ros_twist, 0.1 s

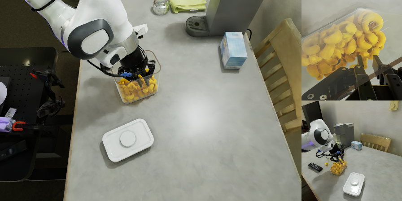R 581 -3 72, 30 -17 -94, 95 -7 31, 22. Camera 578 -391 691, 3 45 -89, 100 -7 0

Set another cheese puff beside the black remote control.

twist: {linear: {x: 0.000, y: 0.000, z: 0.000}, angular: {x: 0.00, y: 0.00, z: 0.00}}
gripper: {position: 0.021}
